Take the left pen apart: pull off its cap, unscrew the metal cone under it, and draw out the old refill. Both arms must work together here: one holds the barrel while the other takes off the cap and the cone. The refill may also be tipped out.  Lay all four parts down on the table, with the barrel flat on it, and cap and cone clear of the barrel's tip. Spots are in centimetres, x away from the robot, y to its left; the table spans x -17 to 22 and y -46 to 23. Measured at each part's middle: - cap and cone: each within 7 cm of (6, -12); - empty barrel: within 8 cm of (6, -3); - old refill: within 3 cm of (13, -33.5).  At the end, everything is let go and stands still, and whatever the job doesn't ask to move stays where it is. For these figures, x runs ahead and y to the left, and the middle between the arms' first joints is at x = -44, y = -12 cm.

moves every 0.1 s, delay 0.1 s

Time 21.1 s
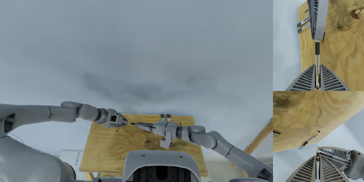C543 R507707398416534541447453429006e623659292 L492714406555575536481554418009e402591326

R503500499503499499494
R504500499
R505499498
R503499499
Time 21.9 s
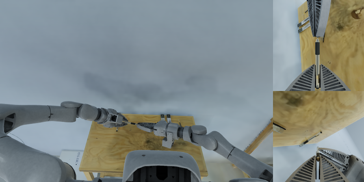C543 R509707397416534541447461425006e624659290 L492713406555575536481554418009e402591326

R513494495
R517497493489506505494
R517499492477512510494
R517509491466517514494
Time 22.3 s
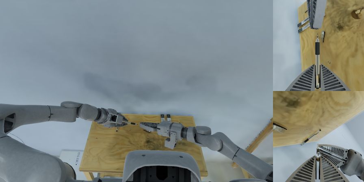C543 R513703396416533543446450433006e627656288 L492713406555575536481554418009e402591326

R516515492459520517494
R514520493455522518494
R512520494455522518494
R508519495456521518494
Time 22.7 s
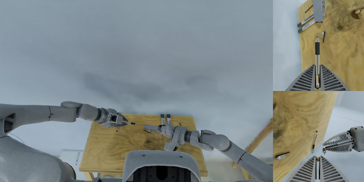C543 R519707393420537547454412491006e628656283 L492713406555575536481554418009e402591326

R507518496457521518494
R506517499456523518494e489514487
R506518499456523519494e487516487
R503520495455523520494
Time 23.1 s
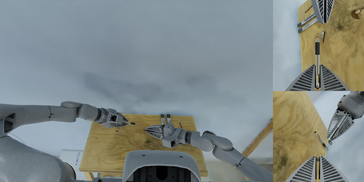C543 R522713393423544546487419557006e625660280 L492713406555575536481554418009e402591326

R504521496456522519494
R503520497457521518494
R502521498459521517494
R502519499468517513494
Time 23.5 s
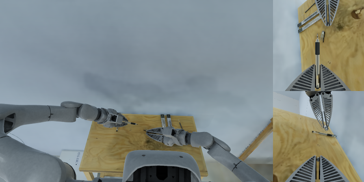C543 R523720392423549541529470591006e620665278 L492713406555575536481554418009e402591326

R501518498476512510494
R500516499487506506494e486510500
R500514501496502502494e489508499
R500510501
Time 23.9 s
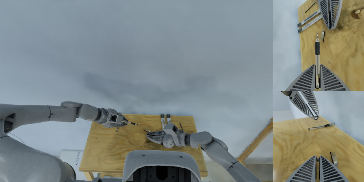C543 R524726392423551538544500590006e615668278 L492713406555575536481554418009e402591326

R499507499
R499505498
R499503498
R499502498
